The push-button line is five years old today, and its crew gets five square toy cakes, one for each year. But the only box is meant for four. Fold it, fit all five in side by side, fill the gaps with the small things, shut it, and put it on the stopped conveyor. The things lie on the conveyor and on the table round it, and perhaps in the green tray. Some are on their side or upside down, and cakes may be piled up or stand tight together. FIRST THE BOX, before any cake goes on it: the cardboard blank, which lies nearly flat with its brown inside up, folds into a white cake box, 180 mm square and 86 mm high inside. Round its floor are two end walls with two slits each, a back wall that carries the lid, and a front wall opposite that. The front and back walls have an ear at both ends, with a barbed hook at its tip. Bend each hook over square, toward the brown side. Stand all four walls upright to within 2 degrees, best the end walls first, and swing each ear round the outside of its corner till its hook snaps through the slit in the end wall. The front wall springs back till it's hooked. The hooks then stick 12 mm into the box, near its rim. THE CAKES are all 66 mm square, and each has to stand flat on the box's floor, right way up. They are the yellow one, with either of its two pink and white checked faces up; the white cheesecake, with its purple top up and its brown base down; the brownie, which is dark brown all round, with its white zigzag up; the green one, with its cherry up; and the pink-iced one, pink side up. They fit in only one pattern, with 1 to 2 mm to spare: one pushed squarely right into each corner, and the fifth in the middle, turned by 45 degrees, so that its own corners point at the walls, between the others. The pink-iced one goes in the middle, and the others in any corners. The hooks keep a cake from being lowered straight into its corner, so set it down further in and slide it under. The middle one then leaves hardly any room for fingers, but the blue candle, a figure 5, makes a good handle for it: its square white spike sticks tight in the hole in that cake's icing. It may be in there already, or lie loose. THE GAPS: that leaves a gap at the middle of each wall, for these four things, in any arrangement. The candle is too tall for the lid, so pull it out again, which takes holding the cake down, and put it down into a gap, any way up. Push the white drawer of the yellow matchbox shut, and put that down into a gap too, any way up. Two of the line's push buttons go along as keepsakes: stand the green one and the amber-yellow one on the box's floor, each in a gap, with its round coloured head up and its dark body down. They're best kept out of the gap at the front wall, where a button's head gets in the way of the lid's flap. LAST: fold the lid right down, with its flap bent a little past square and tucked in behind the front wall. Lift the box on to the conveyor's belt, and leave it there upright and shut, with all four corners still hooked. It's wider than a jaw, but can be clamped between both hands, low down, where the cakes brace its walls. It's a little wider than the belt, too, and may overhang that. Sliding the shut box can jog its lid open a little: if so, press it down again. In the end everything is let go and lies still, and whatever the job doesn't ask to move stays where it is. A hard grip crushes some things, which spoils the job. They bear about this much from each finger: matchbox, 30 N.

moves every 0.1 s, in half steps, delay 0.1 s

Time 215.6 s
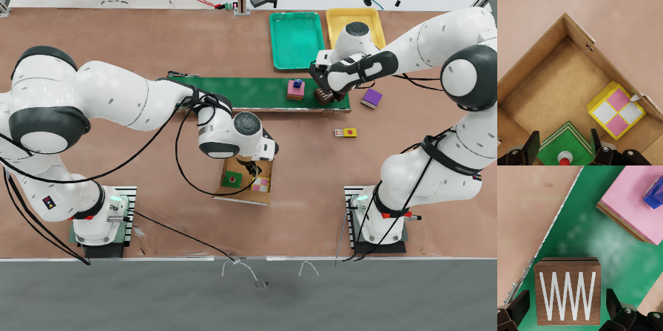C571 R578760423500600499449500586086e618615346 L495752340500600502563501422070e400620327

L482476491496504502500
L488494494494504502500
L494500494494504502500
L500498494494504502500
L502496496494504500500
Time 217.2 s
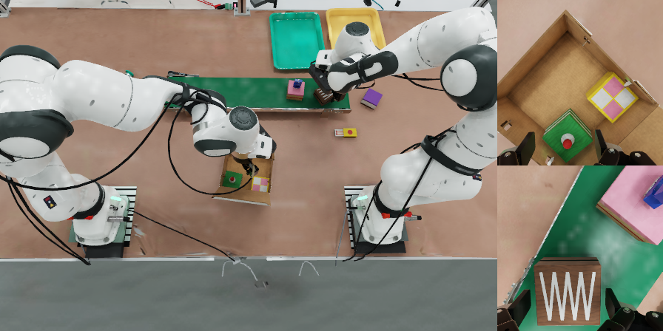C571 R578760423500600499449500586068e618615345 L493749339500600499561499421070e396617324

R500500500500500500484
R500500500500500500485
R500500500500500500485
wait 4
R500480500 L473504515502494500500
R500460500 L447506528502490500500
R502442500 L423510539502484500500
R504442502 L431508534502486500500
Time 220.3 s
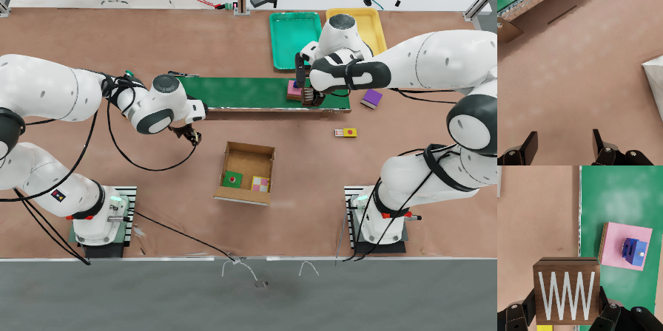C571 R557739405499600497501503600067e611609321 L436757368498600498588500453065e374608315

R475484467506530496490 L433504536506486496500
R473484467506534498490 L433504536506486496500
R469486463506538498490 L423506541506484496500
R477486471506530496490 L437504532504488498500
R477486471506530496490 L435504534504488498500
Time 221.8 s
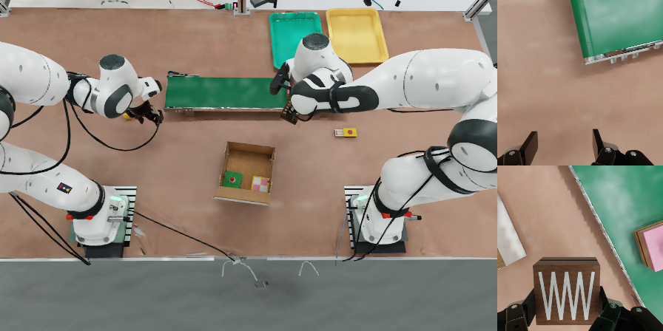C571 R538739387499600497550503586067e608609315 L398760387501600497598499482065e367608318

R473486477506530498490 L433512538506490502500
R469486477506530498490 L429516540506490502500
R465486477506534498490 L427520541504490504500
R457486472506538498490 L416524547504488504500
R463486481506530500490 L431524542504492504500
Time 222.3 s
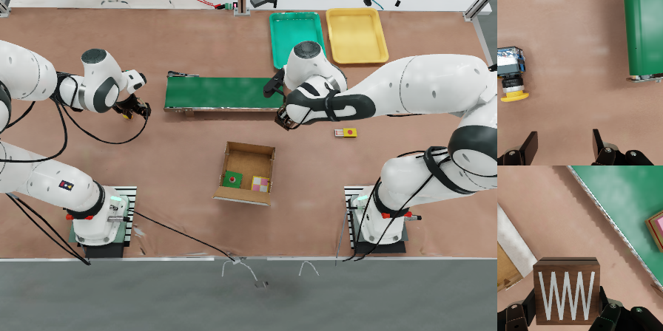C571 R533739381500600497565502576067e607609314 L384760393502600499600498492065e365608319

R461488481506530500490 L428526548502492504500
R461490481504534500490 L424528551502490506500
R453490476504538500490 L416528559502488506500
R459492483504530500490 L430528552502490506500
R449496476504536502490 L453526538502496506500
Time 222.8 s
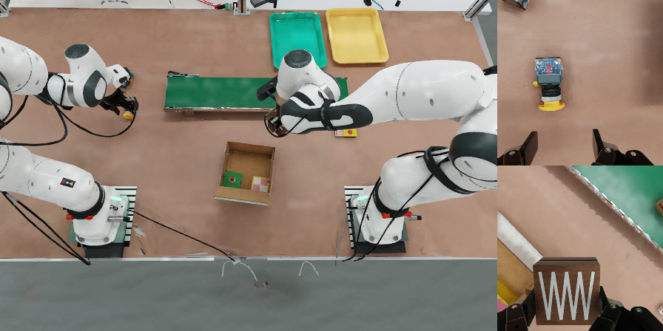C571 R527739374501600498578501563067e606609313 L371761399502600499600498502065e363608323

R439500470504544502490 L475524527
R427504461504550502490 L487522522502504506500
R421506459502554502490 L491520520502504506500
R417510457502554502490 L491518518502504504500
R413514459500556504490 L492516514
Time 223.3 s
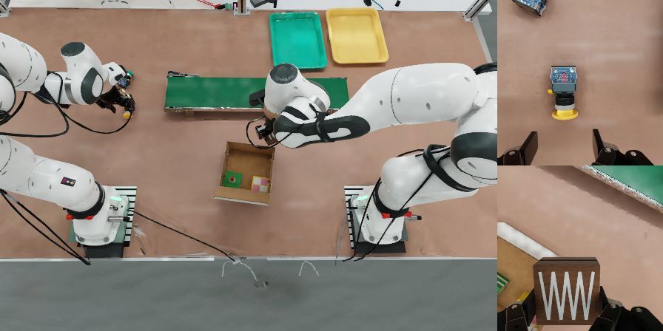C571 R518741365502600501592498538067e605610318 L369763401501600500600499502065e363609326

R409522457500556506490 L494514510
R408528451496556508490e480530625 L496508506
R408538445496556508490e464538615
R412546445498554506490
R431536464500540504490 L504494498
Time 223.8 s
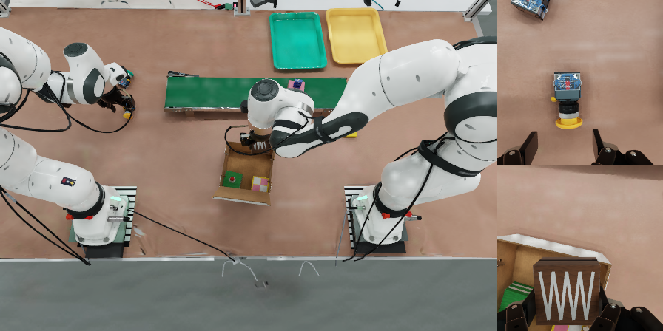C571 R506746354501600500600499504067e602613334 L368765403500600499600500501065e364610330

R443544478500532502490 L504494498
R450550492502528502490 L504494496
R460542503504520502490 L502494496
R468546505502512504490 L502494496
R474546509502508504490 L502494496
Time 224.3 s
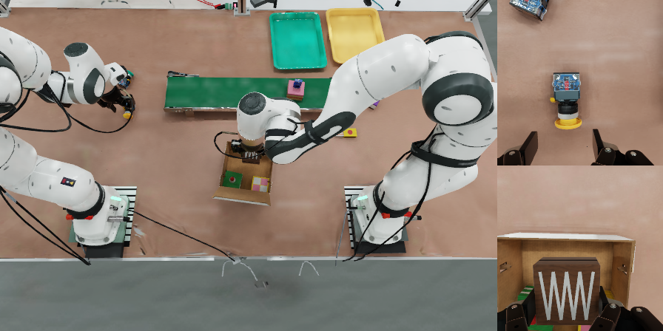C571 R501753350501600498599498490067e596618343 L368765403500600499600500501065e364610330

R479546515504506504490 L502494496
R480534513504506502490 L500494496
R480530509504504502490 L500494496
R478526507506504502490 L500494496
R480526509506504504490 L502494496
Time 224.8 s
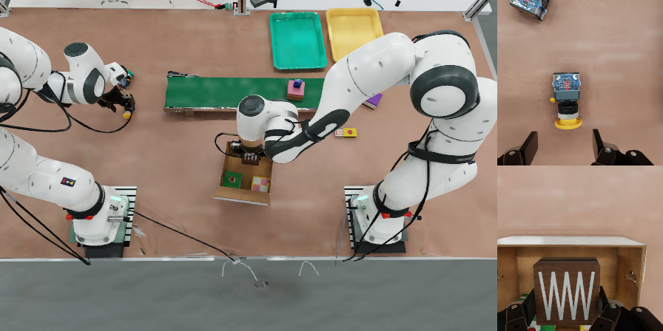C571 R500759351501600497599498489067e594622347 L368765403500600500600500501065e364610329

R480526507506504504490 L502496496
R482528507506504504490 L500498494
R482528507506504502490 L500500494
R482526507506504502490 L500500494
R482520505504502502490
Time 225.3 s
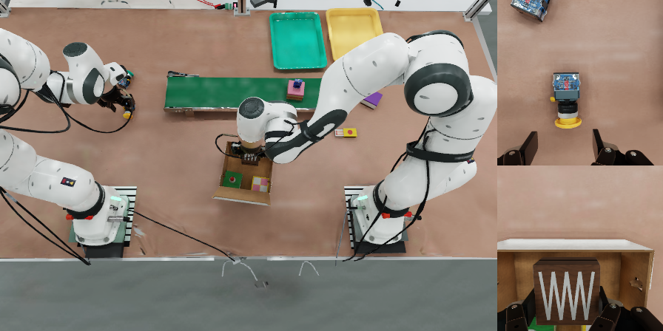C571 R500763352501600498599498488067e592623349 L368764402500600500600500501065e364610329

R480514505504502504490
R480510505506502504490
R482508507506502504490
R484508505506502502490
R484508505506504502490
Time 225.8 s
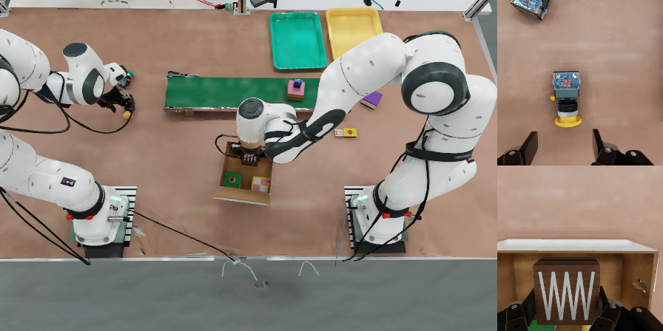C571 R500764352501600498599499489067e591624350 L368764402500600500600500501065e364610328

R486508504
R488506502
R494504500
hold
hold
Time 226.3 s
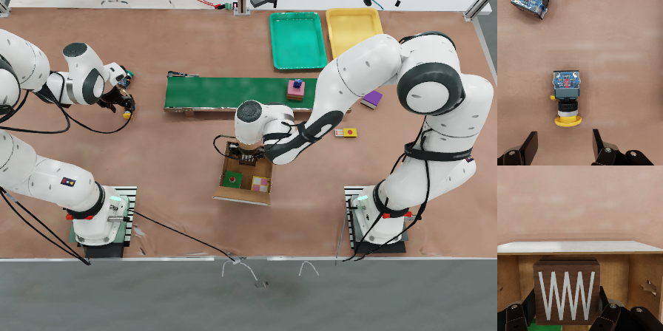C571 R498765353500600500599500487067e590625351 L368764402500600500600500501065e364610328

hold
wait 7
R502512502 L500512502
R502526502 L500524502
R500542502 L500536502
R500552498 L500546500
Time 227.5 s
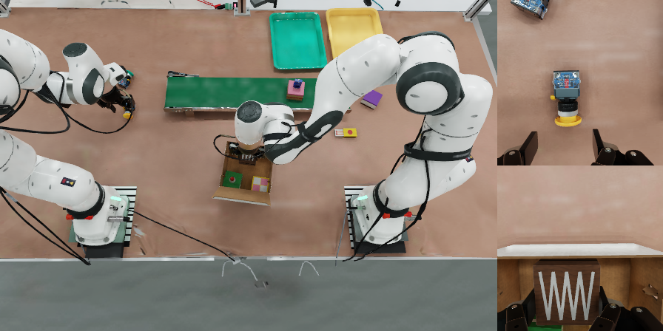C571 R498766354500600501599500487067e589626351 L368764402500600500600500501065e364610329

R498558494 L500558502
R496556494 L502564502
R492542496 L502558502
R492528502 L502556504
R492516506 L502552506
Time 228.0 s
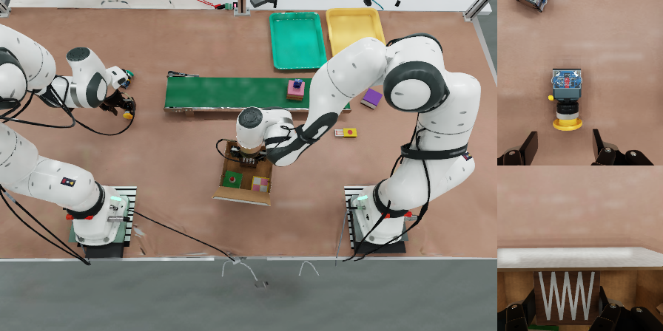C571 R499775353500600500599500487067e586630354 L368770401500600499600500503065e365611334

R494510508 L500548508
R494508506 L500542508502506500500
R496508504 L498540510502506500500
R496508504 L498542510
R496508504 L498544510
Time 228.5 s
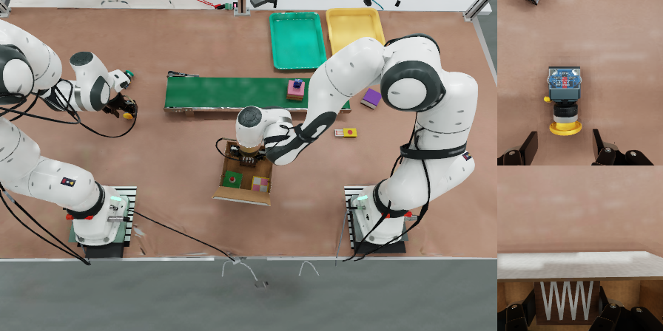C571 R499775355500600501599500486067e586631355 L369773401500600500600500503065e366613337

R498508506 L498546510
R498508506 L498540510
R498508504 L496536512
R498508504 L494530512
R498508504 L494528512
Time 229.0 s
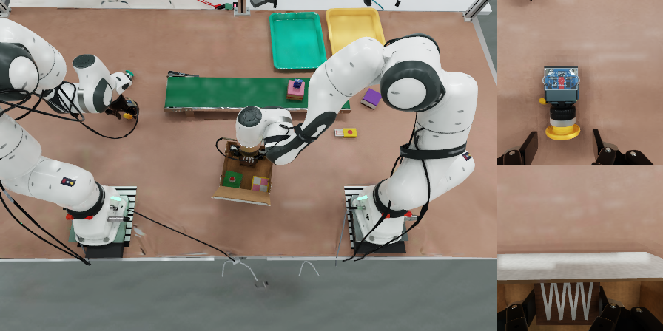C571 R499776355500600501599500486067e585631355 L369775401500600499600500503065e367614340

R498506504 L494526510
R498506504 L494526510
R498502502 L494524506
L496520504
L498512502
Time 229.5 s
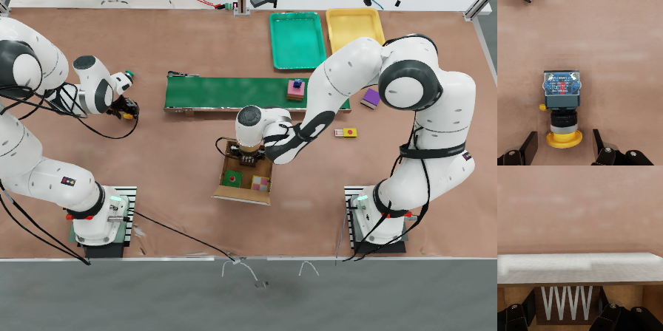C571 R498777356500600500599500486067e585632356 L368778402500600500600500501065e367615343

L500504502
hold
L502494500
L500494498
L500494496
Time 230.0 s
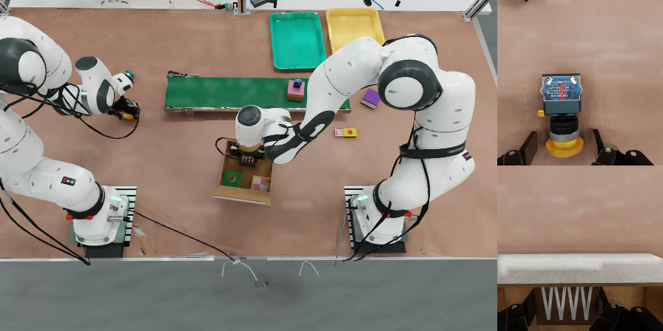C571 R498777356500600500599500487067e585632356 L368779402500600500600500501065e368616345

L500494496
L500494496
L500494496
L500494496
L500494496
R502498498500500500514 L500494496500500500461
R502498498500500500508 L500494496500500500461
R502498498500500500508 L500494496500500500462
L500494496500500500478
L500496496500500500485
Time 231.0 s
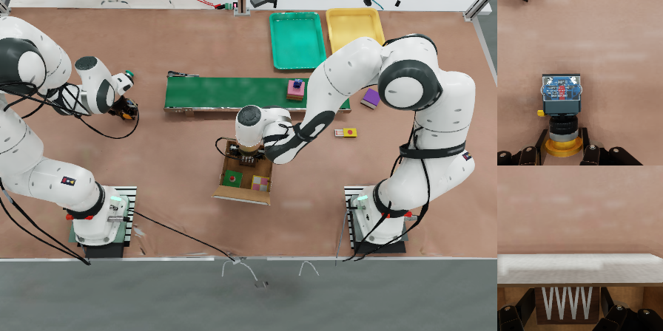C571 R498777356500600500599500487075e585632356 L368779402500600500600500501040e368616345

L500496498500500500485
L500498498500500500485
hold
hold
hold
